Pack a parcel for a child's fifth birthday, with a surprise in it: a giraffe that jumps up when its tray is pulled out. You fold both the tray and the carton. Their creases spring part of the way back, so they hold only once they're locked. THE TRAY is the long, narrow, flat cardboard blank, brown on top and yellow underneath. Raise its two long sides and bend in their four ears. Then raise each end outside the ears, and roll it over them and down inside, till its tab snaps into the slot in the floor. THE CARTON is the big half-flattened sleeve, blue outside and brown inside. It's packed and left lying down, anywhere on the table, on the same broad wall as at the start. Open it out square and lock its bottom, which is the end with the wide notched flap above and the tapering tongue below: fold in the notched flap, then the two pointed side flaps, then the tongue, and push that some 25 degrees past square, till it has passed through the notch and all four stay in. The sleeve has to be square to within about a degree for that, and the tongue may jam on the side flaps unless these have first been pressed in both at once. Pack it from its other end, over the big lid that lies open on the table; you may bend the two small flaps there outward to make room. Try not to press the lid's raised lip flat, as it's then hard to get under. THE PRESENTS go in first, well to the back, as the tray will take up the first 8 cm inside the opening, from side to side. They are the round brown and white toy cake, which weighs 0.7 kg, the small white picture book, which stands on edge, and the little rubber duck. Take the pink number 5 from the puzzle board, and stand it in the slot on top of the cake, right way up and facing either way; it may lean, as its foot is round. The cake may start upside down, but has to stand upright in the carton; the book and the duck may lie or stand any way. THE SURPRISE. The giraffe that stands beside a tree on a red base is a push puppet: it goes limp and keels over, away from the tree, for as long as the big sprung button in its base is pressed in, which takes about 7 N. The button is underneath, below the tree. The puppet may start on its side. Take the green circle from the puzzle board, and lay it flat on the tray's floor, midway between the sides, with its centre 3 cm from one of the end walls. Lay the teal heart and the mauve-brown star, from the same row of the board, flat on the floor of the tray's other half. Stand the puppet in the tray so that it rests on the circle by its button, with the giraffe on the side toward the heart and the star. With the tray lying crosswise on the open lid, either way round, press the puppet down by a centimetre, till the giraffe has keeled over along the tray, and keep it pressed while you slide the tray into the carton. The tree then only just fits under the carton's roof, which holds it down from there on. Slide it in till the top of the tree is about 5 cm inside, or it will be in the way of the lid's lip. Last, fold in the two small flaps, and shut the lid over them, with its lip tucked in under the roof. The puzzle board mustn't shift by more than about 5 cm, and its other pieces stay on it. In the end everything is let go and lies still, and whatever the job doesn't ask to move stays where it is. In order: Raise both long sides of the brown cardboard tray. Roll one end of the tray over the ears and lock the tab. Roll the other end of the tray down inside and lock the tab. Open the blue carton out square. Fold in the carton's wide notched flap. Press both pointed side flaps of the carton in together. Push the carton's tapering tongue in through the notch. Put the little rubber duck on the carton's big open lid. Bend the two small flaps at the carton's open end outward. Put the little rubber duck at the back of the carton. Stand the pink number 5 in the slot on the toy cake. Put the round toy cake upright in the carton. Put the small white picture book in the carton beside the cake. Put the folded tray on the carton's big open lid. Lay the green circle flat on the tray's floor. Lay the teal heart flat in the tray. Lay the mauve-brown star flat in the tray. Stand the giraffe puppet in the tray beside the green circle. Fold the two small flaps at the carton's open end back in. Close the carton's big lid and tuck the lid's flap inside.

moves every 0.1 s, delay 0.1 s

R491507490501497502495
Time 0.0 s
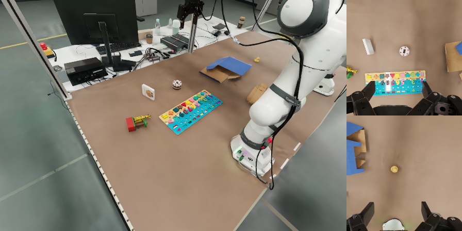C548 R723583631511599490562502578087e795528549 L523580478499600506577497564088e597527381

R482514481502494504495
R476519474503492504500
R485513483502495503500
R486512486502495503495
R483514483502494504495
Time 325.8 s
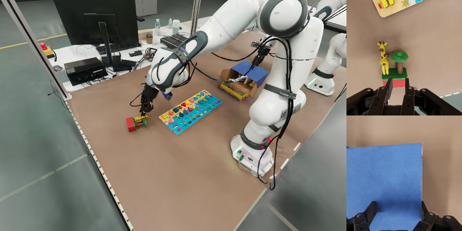C548 R669663530483597485572523565080e777532533 L467664395467591475539489409026e580534389

R501505500
R501505500
R501505500
R501505500
R501505500
R501505500
R501505500
R501505500 L497511499500501501500
R501505500 L494521497500502501500
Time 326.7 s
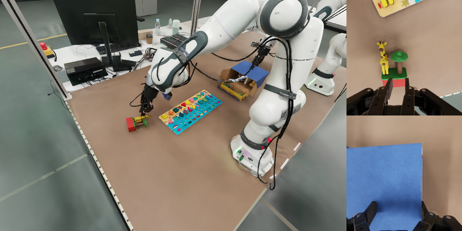C548 R669663530483597485572523565080e777532533 L467664394467591475539489408026e579535389

R501505500 L492530496499503501500
R501505500 L491528497499503501500
R501505500 L491521498
R501505500 L491518497500502501500
R501505500 L493515497
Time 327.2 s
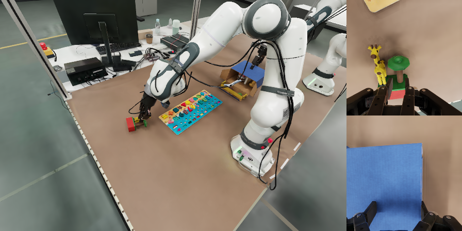C548 R669663530483597485572523565080e777532533 L464676393465590476535489407026e572541395

R501505500 L493513497
R501505500 L494512498
R501505500 L494510498
R501505500 L496509499
R501505500 L497504500
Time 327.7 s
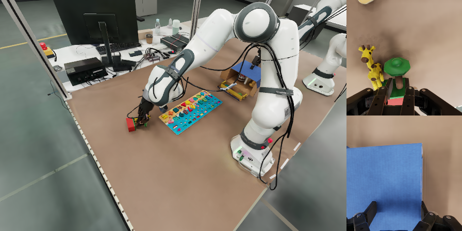C548 R669663530483597485572523565080e777532533 L461682391464590476534489407026e567545397

R501505500 L497504499
R501505500 L496506498
R501505500 L496508498
R501505500 L496507499
R501505500 L498504500500500500480
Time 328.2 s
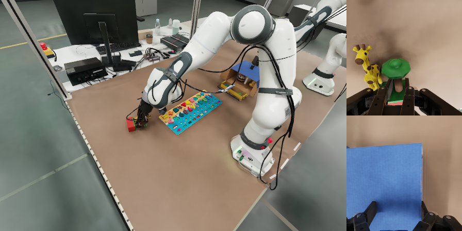C548 R669663530483597485572523565080e777532533 L460685390464590476534489407026e565547397

R501505500 L498501500500500500480
R501505500 L498501500500500500482
R501505500 L499501500500500500491
R501505500 L499501500500500500491
R501505500 L499501500500500500491
R501505500
R501505500
R501505500
R501505500
R501505500
R501505500
R501505500
R501505500
R501505500
R501505500
R501505500
R501505500
R501505500
R501505500
R501505500
R501505500
R501505500
R501505500 L501489500
R501505500 L501478501
R501505500 L513467507501499497490
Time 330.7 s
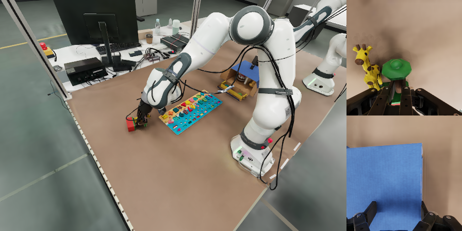C548 R669663530483597485572523565080e777532533 L459683391464590477534490407015e566545395

R501505500 L527466511502498493490
R501505500 L536478516504498491490
R501505500 L534488516504498492490
R501505500 L533495516504498492490
R501505500 L522495510502499495490
